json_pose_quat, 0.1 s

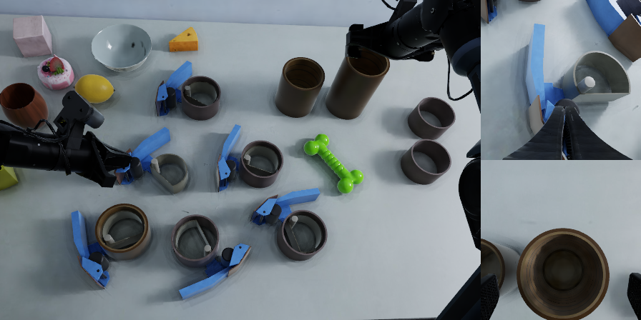R 514 -303 185, 49 1 -87, -1 -100 -1, 99. L 338 158 67, 28 -68 -68, -72 -61 32, 2. Camera 8 5 704, 46 -8 -88, -2 -100 9
{"right": {"position": [0.514, -0.303, 0.185], "rotation": [0.004, -0.967, 0.004, -0.254], "gripper": 0.099}, "left": {"position": [0.338, 0.158, 0.067], "rotation": [0.292, 0.855, -0.330, 0.274], "gripper": 0.002}}

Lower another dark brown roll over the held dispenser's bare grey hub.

{"right": {"position": [0.525, -0.303, 0.161], "gripper": 0.100}, "left": {"position": [0.335, 0.160, 0.060], "rotation": [0.287, 0.860, -0.330, 0.262]}}
